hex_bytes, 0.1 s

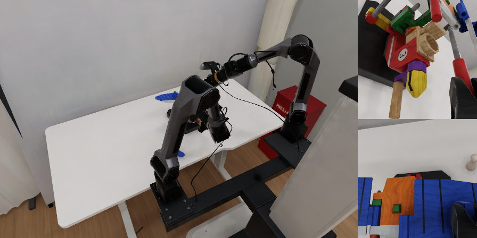R 123 633 914, -45 76 48, 85 20 49, 8. L 123 664 754, -13 36 92, 60 -72 36, 11. Camera 840, 0 68 73, 100 0 0

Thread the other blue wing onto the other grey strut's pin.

8077FF808800800800FFF800800800800800800FFF
